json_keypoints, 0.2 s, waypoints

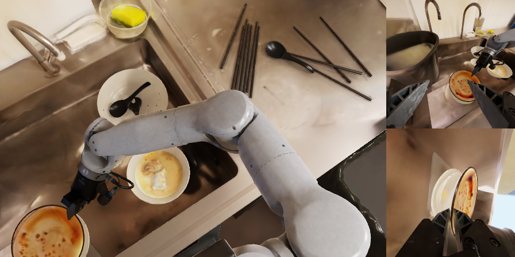R 332 213 117, -32 75 -57, -25 52 82, 3. L 249 405 327, 75 -29 -60, -37 -93 -1, 78. Camera 87 -9 1111, 28 -16 -95, -51 -86 0
{"right": {"points": [370.5, 122.3, 186.1, 335.1, 206.9, 107.9, 329.5, 218.6, 126.3]}, "left": {"points": [159.3, 439.4, 399.2, 230.8, 358.9, 326.8, 266.7, 450.5, 327.4]}}

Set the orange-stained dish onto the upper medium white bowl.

{"right": {"points": [370.2, 123.5, 176.2, 334.5, 208.9, 99.1, 329.5, 219.2, 115.5]}}
